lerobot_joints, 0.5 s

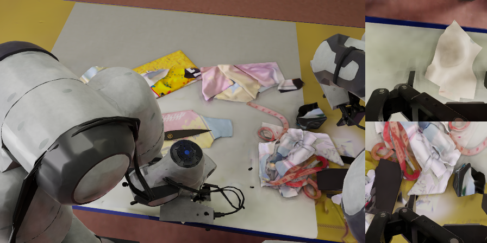R joints -6 -9 -8 -140 -1 131 58, 455 -349 219, 0 0 -100, 95 31 0, 88. L joints -33 6 -6 -171 21 177 -66, 212 30 5, 0 0 -100, -9 100 0, 88. Camera -75 -4 968, 50 7 -86, 14 -99 0
{"right_j1.pos": -5.8, "right_j2.pos": -8.8, "right_j3.pos": -7.9, "right_j4.pos": -139.5, "right_j5.pos": -1.4, "right_j6.pos": 131.2, "right_j7.pos": 58.2, "right_grip.pos": 100, "left_j1.pos": -33.3, "left_j2.pos": 6.2, "left_j3.pos": -5.9, "left_j4.pos": -171.1, "left_j5.pos": 20.6, "left_j6.pos": 177.0, "left_j7.pos": -65.7, "left_grip.pos": 100}

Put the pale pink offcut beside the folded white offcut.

{"right_j1.pos": -5.8, "right_j2.pos": -8.8, "right_j3.pos": -7.9, "right_j4.pos": -139.5, "right_j5.pos": -1.4, "right_j6.pos": 131.2, "right_j7.pos": 58.2, "right_grip.pos": 100, "left_j1.pos": -33.2, "left_j2.pos": 6.1, "left_j3.pos": -6.0, "left_j4.pos": -171.2, "left_j5.pos": 20.4, "left_j6.pos": 177.0, "left_j7.pos": -65.6, "left_grip.pos": 95}
